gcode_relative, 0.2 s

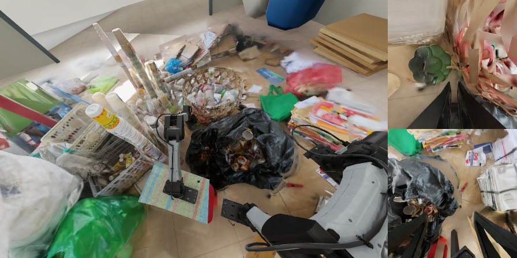R 273 -387 449, 28 -26 -92, -67 -74 0, 81. L 547 267 118, 43 -15 -89, 66 -62 42, 15. Camera 56 0 966, 43 26 -87, 29 -95 -14

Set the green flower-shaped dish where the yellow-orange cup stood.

T1 G91 G1 X0.0 Y0.0 Z0.0 A0.0 B0.0 C0.0 S81.5
T2 G91 G1 X-12.5 Y11.6 Z-9.5 A4.1 B3.7 C7.4 S36.0
